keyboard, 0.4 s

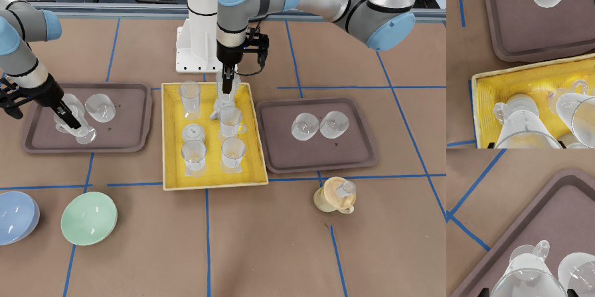R -448 692 416, -1 100 0, -68 -1 74, 88. L 45 627 525, 0 100 0, -7 0 -100, 73. Camera 809, 5 91 42, 100 -5 0

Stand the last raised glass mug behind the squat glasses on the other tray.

R> d34 r63 w9 q5 L> d29 r65 w10 e2 x40
